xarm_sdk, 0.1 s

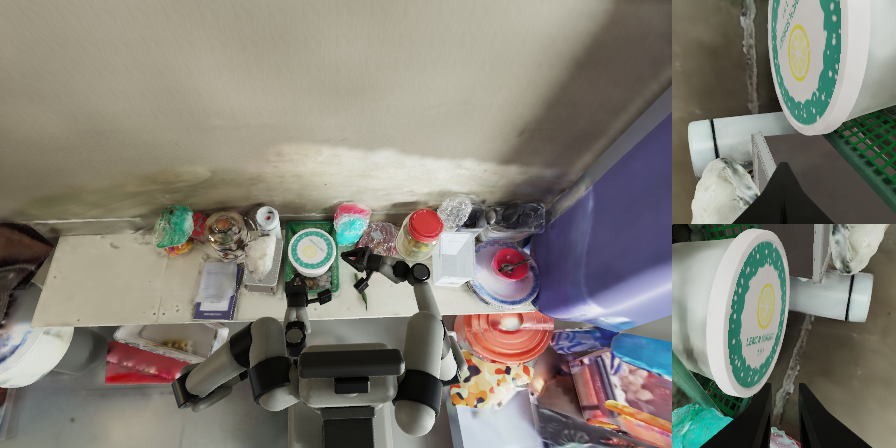R 409 -24 165, 36 88 -30, 10 28 95, 14. L 349 133 156, 94 1 -34, -34 0 -94, 0. Camera -90 35 1350, 46 -3 -89, -4 -100 1
right.set_servo_cartesian([408.7, -24.1, 165.0, 107.5, 0.7, 157.9])
right.set_gripper_position(135)
left.set_servo_cartesian([348.7, 133.5, 156.4, -109.9, 0.2, -89.8])
left.set_gripper_position(0)

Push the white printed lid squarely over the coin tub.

right.set_servo_cartesian([407.5, -26.0, 159.0, 108.4, 0.2, 157.7])
right.set_gripper_position(141)
left.set_servo_cartesian([348.8, 133.5, 156.5, -109.9, 0.2, -89.8])
